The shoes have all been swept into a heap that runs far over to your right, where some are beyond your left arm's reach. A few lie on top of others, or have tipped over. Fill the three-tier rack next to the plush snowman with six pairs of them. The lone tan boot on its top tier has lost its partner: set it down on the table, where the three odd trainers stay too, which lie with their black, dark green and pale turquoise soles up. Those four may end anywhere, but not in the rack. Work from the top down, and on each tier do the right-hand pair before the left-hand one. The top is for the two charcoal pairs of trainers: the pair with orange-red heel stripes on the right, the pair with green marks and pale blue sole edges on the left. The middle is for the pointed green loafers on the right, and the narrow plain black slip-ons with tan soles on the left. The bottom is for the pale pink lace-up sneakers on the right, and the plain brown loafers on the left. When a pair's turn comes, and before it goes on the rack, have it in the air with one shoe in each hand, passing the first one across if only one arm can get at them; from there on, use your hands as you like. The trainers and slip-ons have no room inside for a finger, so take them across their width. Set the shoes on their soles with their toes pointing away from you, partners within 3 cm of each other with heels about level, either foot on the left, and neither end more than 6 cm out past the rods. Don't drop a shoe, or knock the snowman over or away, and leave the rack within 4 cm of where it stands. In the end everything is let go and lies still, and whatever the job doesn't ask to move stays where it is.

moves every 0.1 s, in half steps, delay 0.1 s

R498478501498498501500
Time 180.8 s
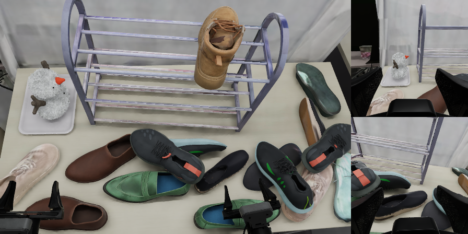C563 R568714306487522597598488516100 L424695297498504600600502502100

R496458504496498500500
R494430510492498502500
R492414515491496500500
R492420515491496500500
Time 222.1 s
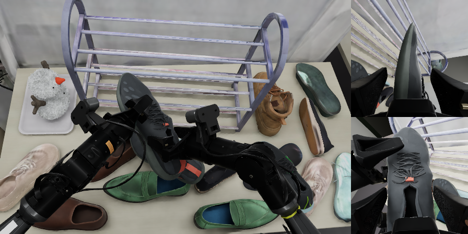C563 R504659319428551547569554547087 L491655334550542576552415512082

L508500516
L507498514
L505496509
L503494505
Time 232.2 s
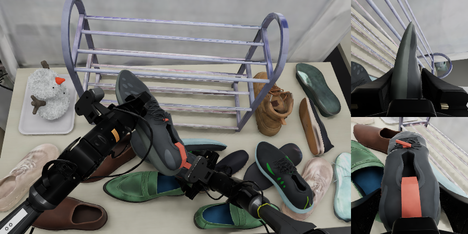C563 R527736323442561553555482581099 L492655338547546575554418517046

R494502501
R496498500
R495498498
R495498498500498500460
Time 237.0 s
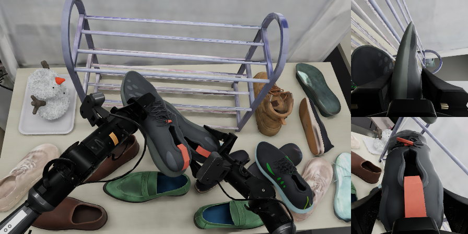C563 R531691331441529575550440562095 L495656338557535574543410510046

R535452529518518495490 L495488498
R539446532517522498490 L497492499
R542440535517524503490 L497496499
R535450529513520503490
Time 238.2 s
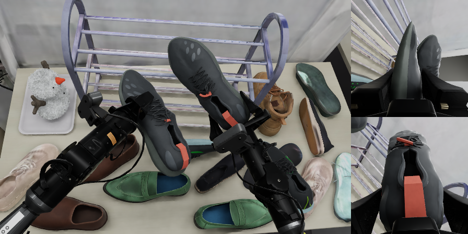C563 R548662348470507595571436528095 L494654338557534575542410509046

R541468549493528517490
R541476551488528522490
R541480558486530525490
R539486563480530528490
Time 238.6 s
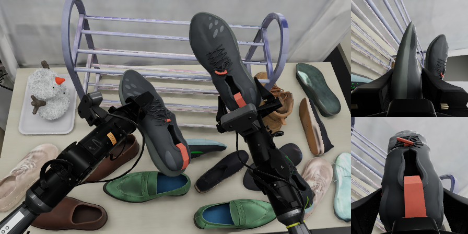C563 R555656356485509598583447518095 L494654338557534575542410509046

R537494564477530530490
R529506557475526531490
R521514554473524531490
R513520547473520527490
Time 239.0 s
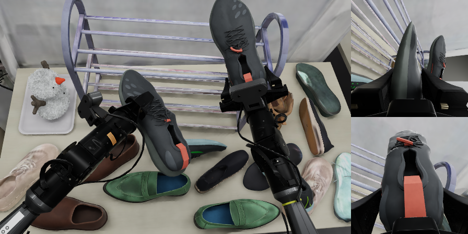C563 R560656366499521598594466509095 L494654338557534575542410509046

R508520543474516524490
R507522537477514521490
R506522533478512518490
R504522529480510517490
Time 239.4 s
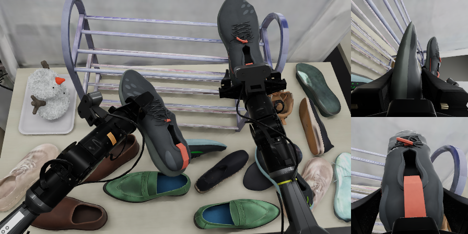C563 R562660372504536593598481503095 L494654338557534575542410509046

R504520525481508516490
R505518522482508514490
R508516521483508511490
R509514518487506509490
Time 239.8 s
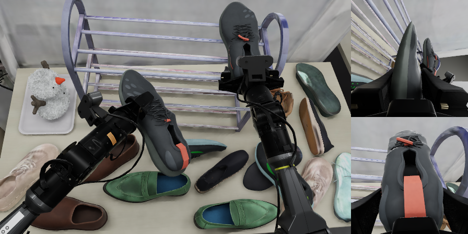C563 R562664375504548588600492500095 L494654338557534575542410509046

R510514515488504508490
R506514512493502504490
R505516511496502502490
R503518510
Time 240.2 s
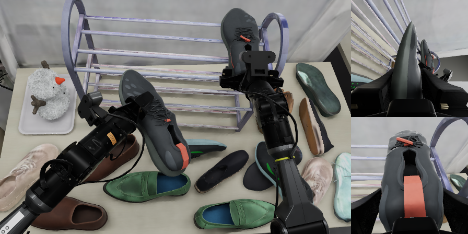C563 R563668376503554584600498497095 L494654338557534575542410509046

R503520510
R502526508
R502524508
R504514507504500496490
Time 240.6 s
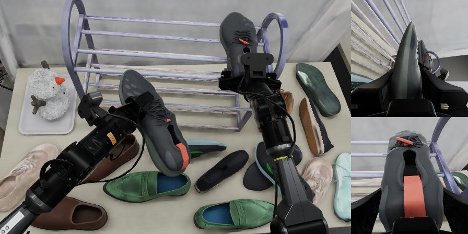C563 R562671376503555584600499497095 L494654338557534575542410509046

R505510506503498492490
R504508504501498493514
R506508504501498493506
R506508504501500493500
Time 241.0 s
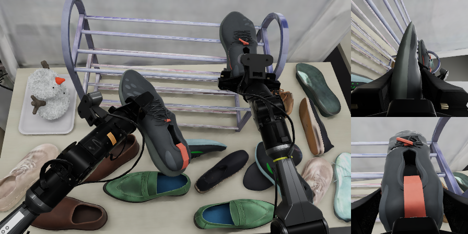C563 R562670376503553585600500497099 L494654338557534575542410509046

R505514502498500492500
R505520502496500493500
R503520501496500496500
R501504484
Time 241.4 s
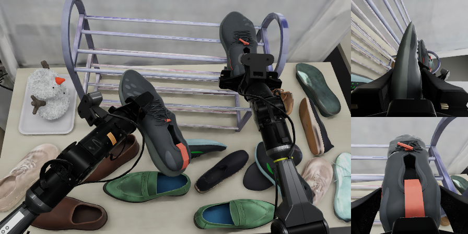C563 R563670377504552585600497497099 L494654338557534575542410509046

R500486469
R497470454
R499464449
R496464453
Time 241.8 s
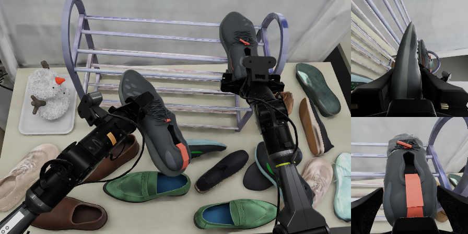C563 R564667371505552585600497497099 L494654338557534575542410509046

R496474466
R495476473
R496476475
R497476477
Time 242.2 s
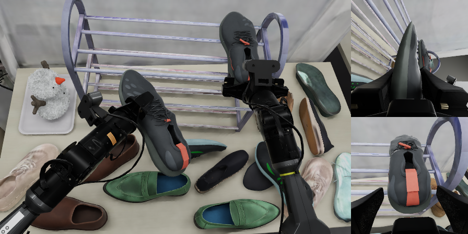C563 R563664367505553585600496497099 L494654338557534575542410509046

R496478479
R497480481
R497480481
R497480481
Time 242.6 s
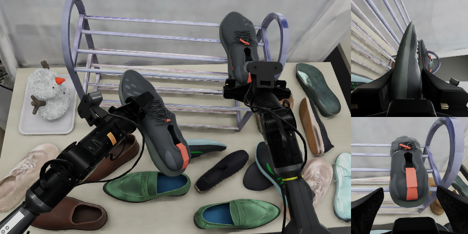C563 R563662364505553585600496497099 L494654338557534575542410509046

R496480484
R496486488
R496488493
R497490495
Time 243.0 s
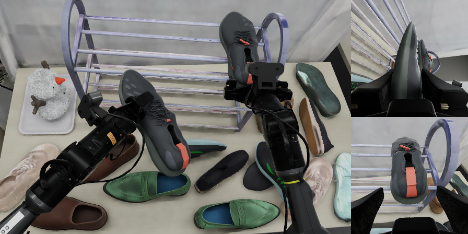C563 R563660363505553585600496497099 L494654338557534575542410509046

R497492495
R497492495
R496492496
R496492497
R499494498
hold
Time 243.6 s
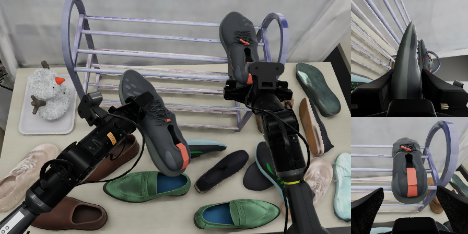C563 R563659362505553585600496497099 L494654338557534575542410509046

hold
hold
R488488490502498504500 L501498506497500495490
R474474480505494509500 L499498512495500491490
R459460467508490512500 L499494521493500486490
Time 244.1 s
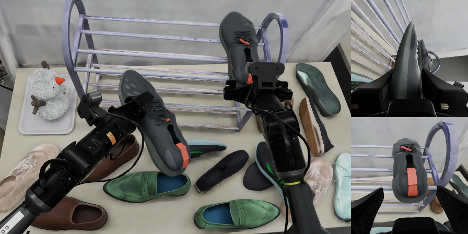C563 R561658361503552585600497498099 L494655338557534574540409511046

R450450458511486517500 L500490527493500481490
R455460464508488516500 L504490525494500483490
R452462462505488518500 L505490527493500481490
R445466458503486519500 L505488531494498479490
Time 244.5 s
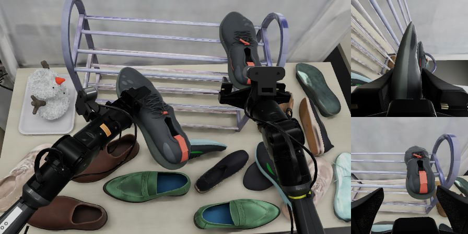C563 R554649355493547588600504505099 L493653341560533573531406516046

R441466454502484521500 L503486532493498477490
R438466448502480521500 L503484532495498478490
R438468444500478522500 L504484529495500478490
R438470444499478521500 L505482527496500479490
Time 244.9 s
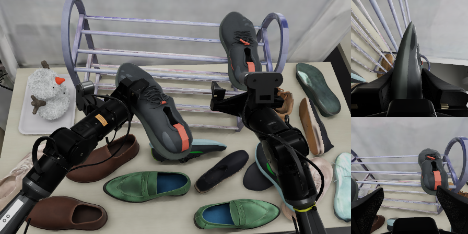C563 R544643346479544588598514516099 L492651345563528573519404521046

R439472441497478521500 L504488521497500486490
R440474439496478522500 L505494513499500494490
R442476438495478521500 L505498511
R442480433492476520500 L505500509
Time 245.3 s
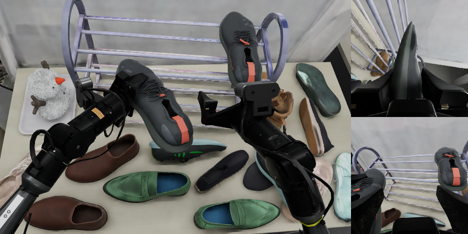C563 R533638336464541584593525528099 L492649347564525572513403522046

R444486430491474518500 L505502509
R447490431488474517500 L505504509
R449506434486476512500 L504504507
R452516441483478506500 L502502504
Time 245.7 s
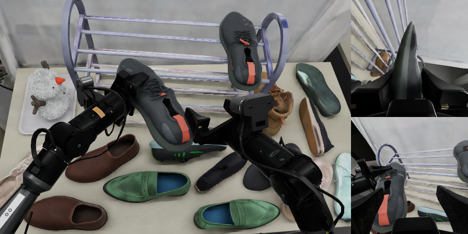C563 R525635324449541576585534539099 L493650347564526572514404522046

R459522449482480505500
R468522463486484503500
R474524471487488500500
R479528477487490497500
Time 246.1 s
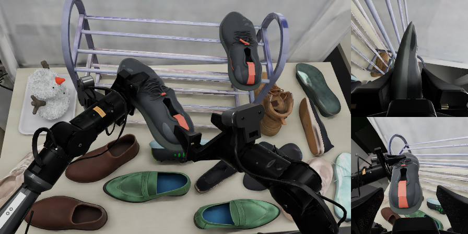C563 R519637317441544568581539545099 L493650348564526572513403522046

R482532482487494496500
R484532486488494495500
R485530488489494496500
R486530489491496496500
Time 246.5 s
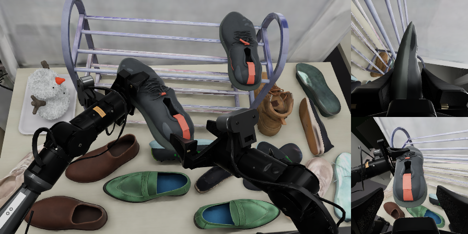C563 R518639314440548564580539545099 L493650348564525572513403522046

R486530489491494496500
R485528488489494496500
R489524492492496497500
R491520496494498496500
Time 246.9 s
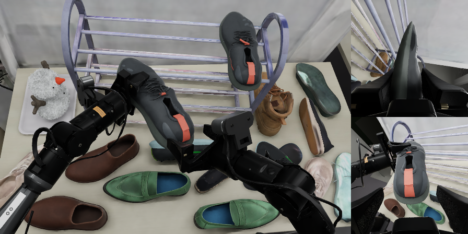C563 R516641312439551561580539546099 L493650348564525572513403522046

R493516499495500498500
R493514499
R494514501
R496514502
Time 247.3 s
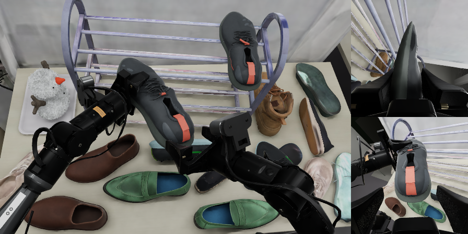C563 R516642311439551560579540546099 L493650348564525572513403522046

R497512504
R497508504
R496504502
hold
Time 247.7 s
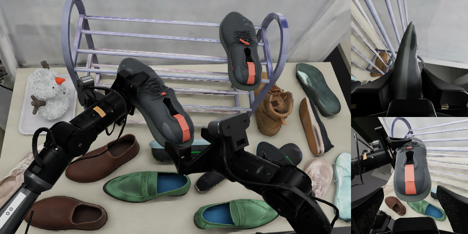C563 R516643311439552560580540545099 L493650348564525572513403522046

hold
L494498510506498504490
L487496518512496505490
R504520500496502496500 L480498528520494512490
R513536498492504493500 L477506534523492520490
R520560495488508490500 L489524526523498527490
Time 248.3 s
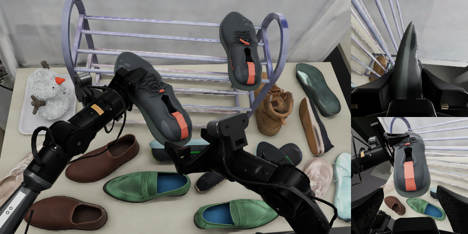C563 R516647312441555559581539544099 L491647351562520576517402512046

R526572489487510488500 L501540515519502533490
R524556490490508494500 L505540506513504529490
R521554487490506494500 L521546492510510529490
R517560485490506494500 L533554477509514531490
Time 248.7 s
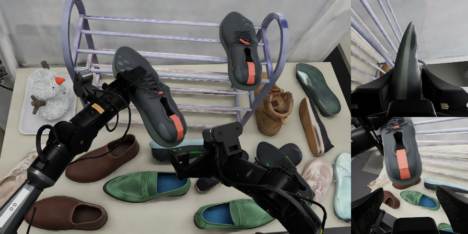C563 R519659310448564557585536537099 L490652353560522577532405502046

R512544487492506497500 L533546477506514526490
R508520494 L537552468498516519490
R504496498 L538558460495518516490
R502488499 L535556462491516513490
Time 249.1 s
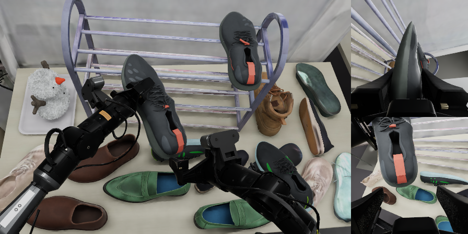C563 R521666309452568555588536533099 L496659349563528572543410497046

R502488499 L531558464486514507490
R504488498 L528558463480512501490
R504488498 L522558469477508498490
R502490499 L519556475473506496490
